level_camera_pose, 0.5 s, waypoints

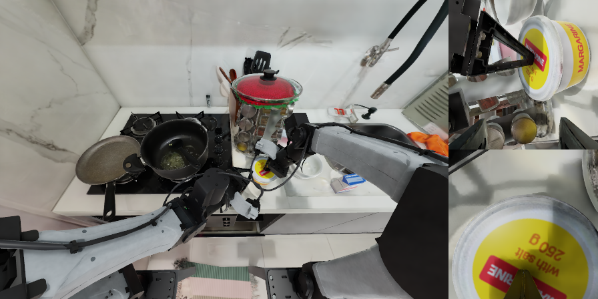R 164 483 278, -33 93 16, 49 2 87, 0. L 76 436 216, 69 38 61, -29 92 -25, 50. Camera 554, 1 80 60, 100 -1 0
R541621319467593516549502587000 L519609304569538561471592475050

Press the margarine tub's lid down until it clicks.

R541619320467593518549501587000 L519609304570538561471593476050
